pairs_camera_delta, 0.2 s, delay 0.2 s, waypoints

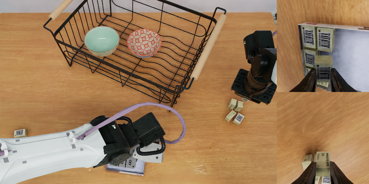R 327 8 737, 22 28 93, 86 40 -32, 19. L -28 146 693, 7 16 98, -12 98 -15, 19. Camera 721, 0 -49 -87

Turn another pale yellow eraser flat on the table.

R: position x=+25 y=-23 z=+10 rotation rx=+18.2 ry=+15.9 rz=+6.6 grip=-7 | L: position x=+0 y=+0 z=+1 rotation rx=+0.0 ry=-0.3 rz=+0.1 grip=-7
